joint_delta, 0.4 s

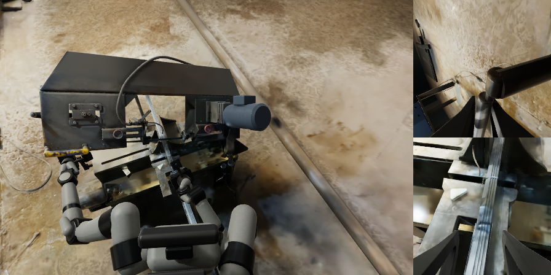R joints 22 12 -42 -140 -11 62 5, 395 64 646, 71 40 -58, 50 -87 1, 44. L joints -9 49 7 -69 -44 0 -27, 514 620 610, 68 37 -63, -60 -21 -77, 15. Camera -110 -49 1725, 54 -3 -84, -4 -100 1

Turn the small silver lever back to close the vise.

R500500500500500500500501 L579554531393547536454494
